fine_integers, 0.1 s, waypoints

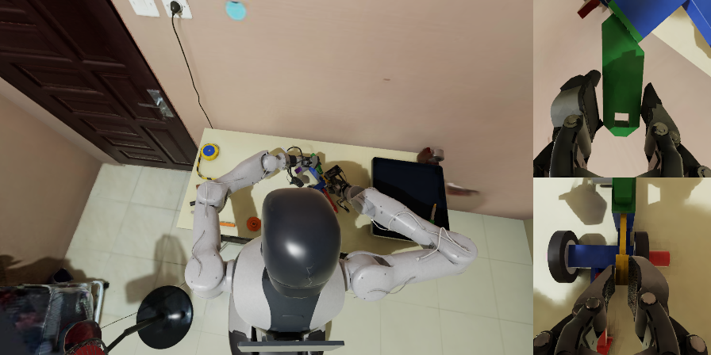R 406 -242 96, 56 39 -73, 56 -83 -2, 11. L 508 -172 133, 15 -93 -32, 53 35 -77, 37. Camera 26 56 1227, 34 1 -94, -1 -100 -1
40647,-24174,9592,-26071,-7873,-10188,1142,50800,-17174,13332,5164,21913,-14876,3688

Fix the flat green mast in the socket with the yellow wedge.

40706,-24174,9611,-26054,-7860,-10223,0,50828,-17143,13335,5154,21952,-14865,0
